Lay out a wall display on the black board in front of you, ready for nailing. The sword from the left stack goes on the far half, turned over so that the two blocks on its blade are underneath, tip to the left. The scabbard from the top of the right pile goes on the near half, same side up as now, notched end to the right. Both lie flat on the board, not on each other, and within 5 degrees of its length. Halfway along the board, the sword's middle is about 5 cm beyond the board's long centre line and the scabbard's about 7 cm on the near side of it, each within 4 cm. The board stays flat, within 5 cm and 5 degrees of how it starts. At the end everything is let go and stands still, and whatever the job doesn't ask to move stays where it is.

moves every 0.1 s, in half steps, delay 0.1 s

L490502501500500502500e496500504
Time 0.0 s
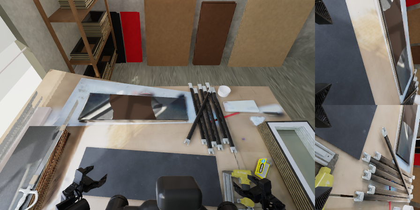C549 R627763321471559575593500536103e591742210 L413762330536558573589501455103e439744218

L462508503495498508500e485502513
L423514506493494515500e468506527
L387514511490490523500e454506540
L357510510486488527500e441502553
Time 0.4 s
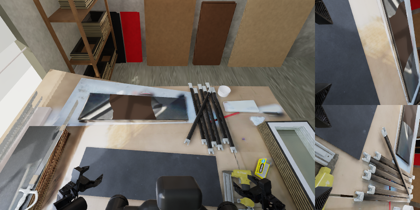C549 R627763321471559575593500536103e591742210 L398766330526566571591508459103e434745223

L335498508483486531500e431498562
L319484501483480533500e428492570
L314470492481478531500e426484574
L315456482480476528500e423474576
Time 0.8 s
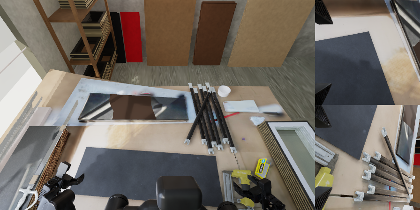C549 R627763321471559575593500536103e591742210 L362765328501579561592524468103e420743235

L322442473480474524500e426466574
L341434462480472520500e434460571
L361430456483472517500e441458561
L387432456485474513500e449458552
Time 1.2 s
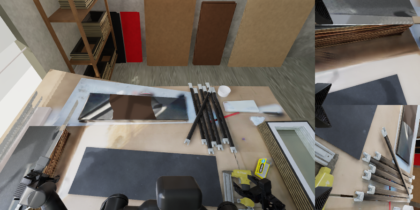C549 R627763321471559575593500536103e591742210 L328754319477587544592534482103e408736248

L411440458487478509500e460460541
L438454469492484505500e471468530
L465470481496490502500e484482519
L489486493e493492507
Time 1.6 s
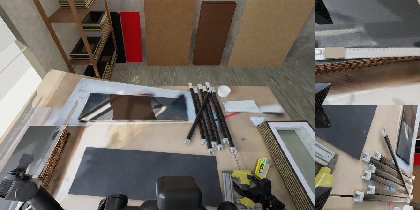C549 R627763321471559575593500536103e591742210 L315745312468588534592537491103e401730254

L496496500
hold
hold
hold
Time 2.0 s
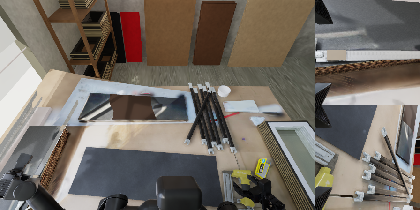C549 R627763321471559575593500536103e591742211 L314745311468588534593537491103e401729255

hold
R500500504e500502502
R499502516504502502500e499506508
R495502534508504505500e501510514
R492504549511504509500e502516524
R488504565515504511500e501520532
R487502581517506511500e503524540
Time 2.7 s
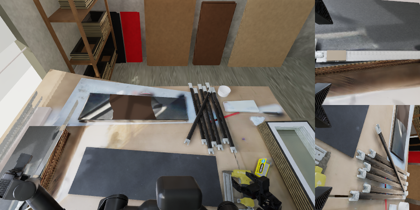C549 R626764330471552581595503532103e591745215 L314745311468588534593537491103e401729255

R482502595519508516500e502526548
R475500606519508518500e501528556
R468500616518508520500e503528562
R461496625518510522500e500528568
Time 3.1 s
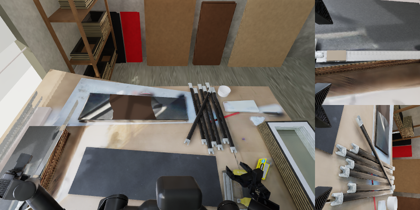C549 R623765351472537589596511526103e592750225 L314745311468588534593537491103e401729255

R455496631516510521500e500526574
R446492636516510523500e499522580
R438492637512510523500e499518584
R430494637508510523500e501514588
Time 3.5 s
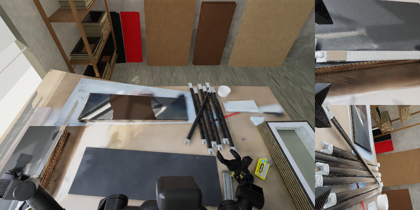C549 R614765378476524594595524518103e592754241 L314745311468588534593537491103e401729255

R420490636506508523500e500508592
R415492631500508520500e500504594
R409492627497508516500e498498596
R406494618495506514500e498492596
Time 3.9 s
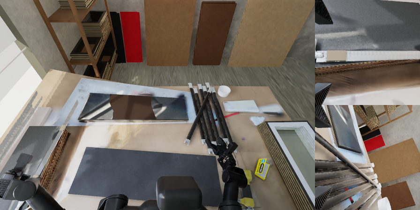C549 R598765404482521596592538509103e591755259 L314745311468588534593537491103e401729255

R405498608491506509500e498486594
R410502597486508505500e498480592
R412502587484508501500e498474590
R422504574484508497500e499470586
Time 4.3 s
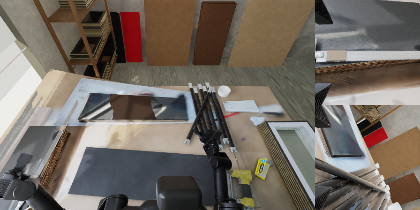C549 R581768424488530594590544498103e591752277 L314745311468588534593537491103e401729255

R432508563483510493500e499466580
R447512552481510488500e498462576
R462508541481510484500e498460572
R481506533481514482500e499458564
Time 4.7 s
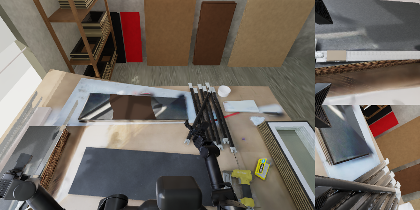C549 R570772434499545589592536483103e590745292 L314745311468588534593537491103e401729255

R496504526484516481500e499458560
R506502519486516479500e499458554
R519498514486516479500e500460548
R527494510488514479500e498462542
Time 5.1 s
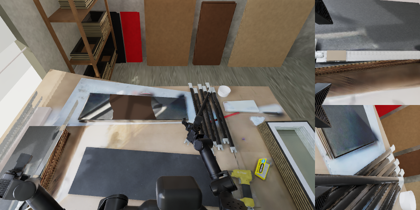C549 R571775437517555582593520468103e590737303 L314745311468588534593537491103e401729255

R532488507490514479500e499464536
R534488503490516481500e499468532
R532486503493514483500e500470526
R528486502495510488500e500478518
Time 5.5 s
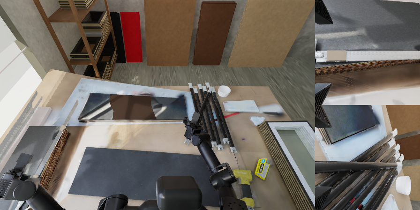C549 R578773437533558575590505457103e589731309 L314745311468588534593537491103e401729255

R522490502497506490500e501484512
R514492501499504494500e501490508
R508496501e502496504
R504498502
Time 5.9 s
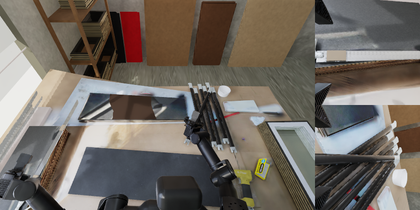C549 R581772437538557573589500454103e589729311 L314745311468588534593537491103e401729255

hold
hold
hold
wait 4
R504510504500500500460
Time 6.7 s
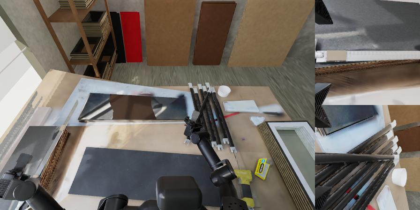C549 R581772437538557573589500454103e589728311 L314745311468588534593537491103e401729255

R505520508500500500460
R507528509500500500465
R507526511500500500481
R505522508498500500495
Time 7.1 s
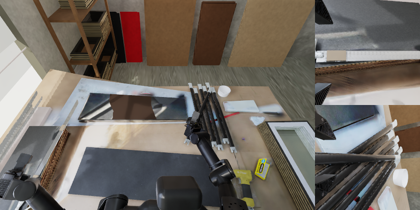C549 R582777439538557573589500454064e588728312 L314745311468588534593537491103e401729255

R503520508500500500488
R505520508500498500489e499490508
R506522504498498500491e501488508
R511514507
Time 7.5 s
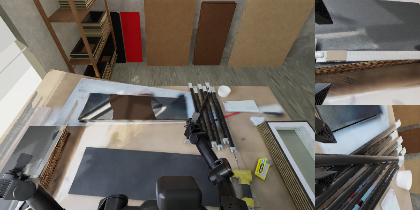C549 R583781441537558573589500455053e586727313 L314745311468588534593537491103e401729255

R509514507
R503516506
R502514504
R502512504
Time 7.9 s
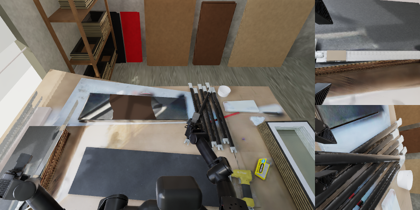C549 R584784442537557573589500455052e584725315 L314745311468588534593537491103e401729255

R502510504
R502508504
R502508502
R502508502
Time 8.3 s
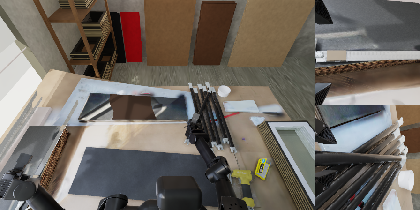C549 R584786443537557573589500455052e582724316 L314745311468588534593537491103e401729255

R502508502
R502506502e501490506
R500506502e501490506
R510502503
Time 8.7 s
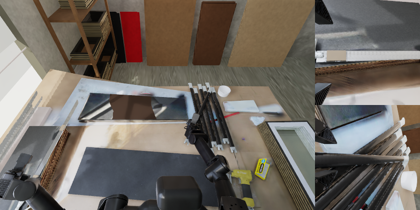C549 R584787443537558573589500455052e581723316 L314745311468588534593537491103e401729255

R506506502
R502508502
R500508502
R502508502
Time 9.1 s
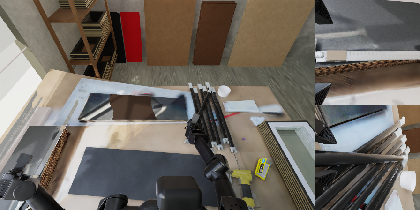C549 R585789444537557573589500455052e580722317 L314745311468588534593537491103e401729255

R500508502
R500504502
R500502500500500500460
R500500500500500500460
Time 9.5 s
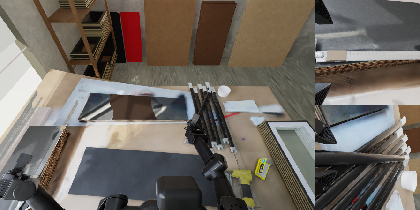C549 R585790444537557573589500455042e578722318 L314745311468588534593537491103e401729255

R500500500500500500460
R500502498500500500468
R500502498500500500468
R502500500500500500468
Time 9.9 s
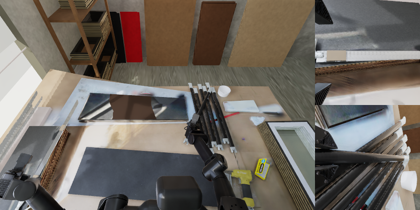C549 R584790444537557573589500455032e578722318 L314745311468588534593537491103e401729255

R504500500
R504502498
hold
hold
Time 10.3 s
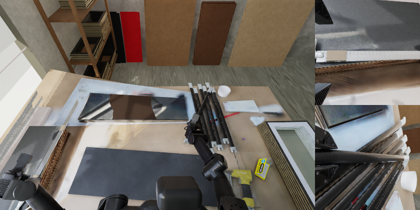C549 R584790444537557573589500455032e578722318 L314745311468588534593537491103e401729255

R504500498
R504500498
hold
R502490498
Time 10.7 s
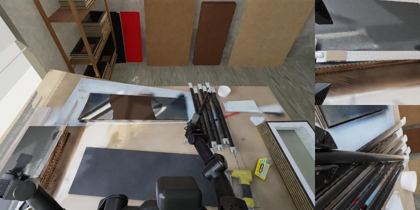C549 R585790444537557573589500455032e579722317 L314745311468588534593537491103e401729255

R500478496
R498470496
R498470496504500500490
R498470496
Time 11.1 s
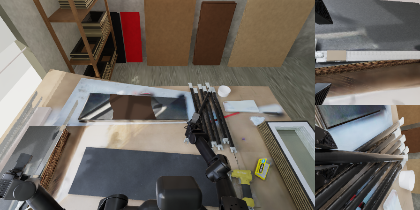C549 R584784443537557573589500455032e584723316 L314745311468588534593537491103e401729255

R499474494
R498470496
R498472496
R500482498
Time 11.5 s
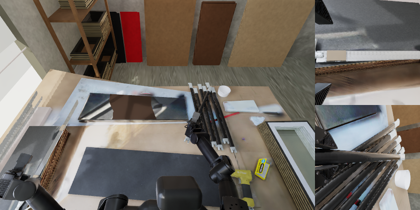C549 R584779442537557574589500455032e588724315 L314745311468588534593537491103e401729255

R500494500
hold
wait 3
R500494504502498498490e504500498
R489474513508490495490e512498497
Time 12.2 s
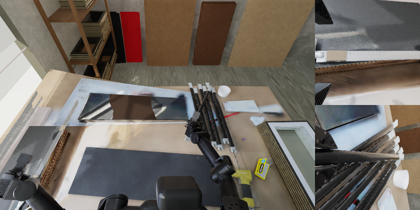C549 R584778442537556574589500455032e590724314 L314745311468588534593537491103e401729255

R472446526517478489490e524496496
R453424532523466486490e537492495
R432416526526456482490e547488494
R407418510526448478490e555484491
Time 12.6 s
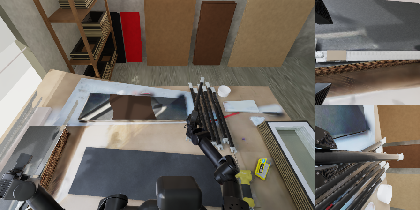C549 R574766447523542588597496477032e596723313 L314745311468588534593537491103e400729255

R383434482522438476490e561480485
R364458448518430475490e568478480
R357492408512426477490e572476474
R357528363504422476490e573474468
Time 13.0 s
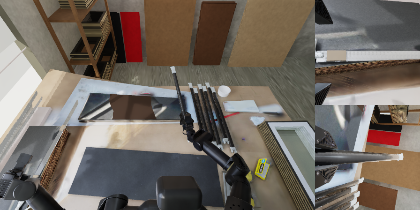C549 R546757437481529594595480525032e609719309 L314745311468588534593537491103e400729255

R366558322496422478490e573470462
R386576286488424481490e572468458
R408582255481426484490e570468454
R434576239477430490490e564468449
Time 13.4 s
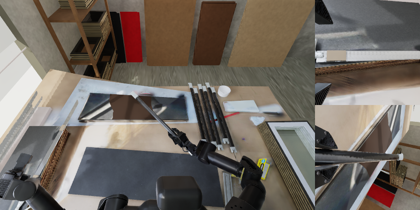C549 R521772394439541568562473573032e623713301 L314745311468588534593537491103e400729255

R452562233474436496490e559468449
R470542241474444500490e550470450
R480520261474452502490e544472452
R489500292476460504490e536476457
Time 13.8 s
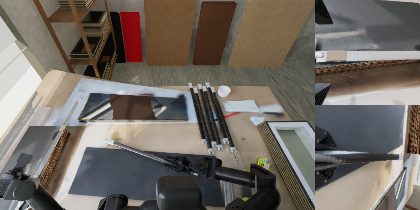C549 R514783340419551527525488596032e634708291 L314745311468588534593537491103e400729255

R492486331479470506490e527480462
R496484379486480505490e520486472
R498486430492488503490e511492483
R498490474498494504490e504496494
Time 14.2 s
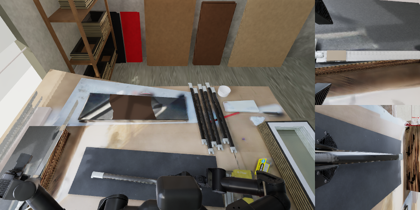C549 R513781313414551507509500600032e638705285 L314745311468588534593537491103e400729255

R498494496
hold
hold
hold
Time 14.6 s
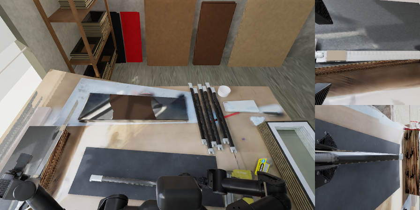C549 R513780313414550507508500600032e639704284 L314745311468588534593537491103e400729255

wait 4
R498510500
R498518500500500498490
R500522498
R500522496
R500520498
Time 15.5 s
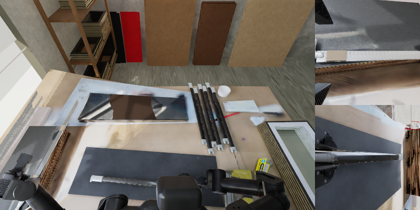C549 R513783313414550507508499600032e638706285 L314745311468588534593537491103e400729255

R498518496
R498516498498502498490
R498514496
R500512498
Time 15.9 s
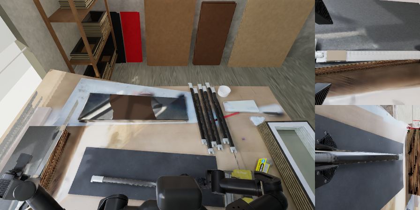C549 R512786313414551507508500600032e637707286 L314745311468588534593537491103e400729255

R500512498
R500508498
R498508496
R498508498
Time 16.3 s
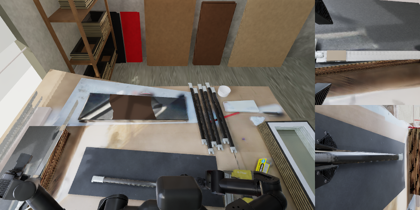C549 R512788313415551507508500600032e637708286 L314745311468588534593537491103e400729255

R500510498
R500510498
R500510496
R498508496
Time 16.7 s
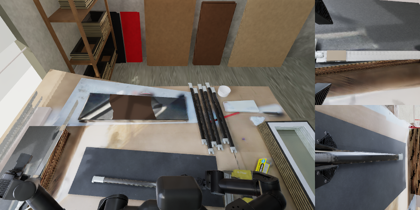C549 R512789313414551507508500600032e636708287 L314745311468588534593537491103e400729255

R498510498
R498510498
R500510498
R500508498
